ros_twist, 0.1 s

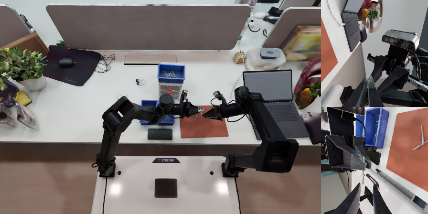R 226 -180 175, 8 79 -60, 13 -61 -78, 21. L 260 -156 171, 0 -100 -2, -2 -2 100, 1. Camera -155 44 937, 49 0 -87, 0 -100 0

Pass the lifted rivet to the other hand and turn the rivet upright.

right_twist: {linear: {x: 0.006, y: -0.031, z: -0.028}, angular: {x: 0.09, y: -1.60, z: 0.16}}
right_gripper: {position: 0.022}
left_twist: {linear: {x: -0.002, y: -0.002, z: 0.006}, angular: {x: 0.00, y: -1.74, z: 0.02}}
left_gripper: {position: 0.000}
